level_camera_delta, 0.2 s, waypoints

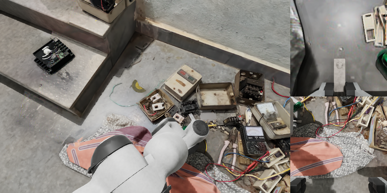R 359 670 -122, 2 100 1, 87 -1 -49, 78. L 232 988 184, 1 100 -1, 49 1 87, 14. Camera 1000, 1 91 42, 100 -1 0

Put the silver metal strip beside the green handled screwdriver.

L501499502502500501495
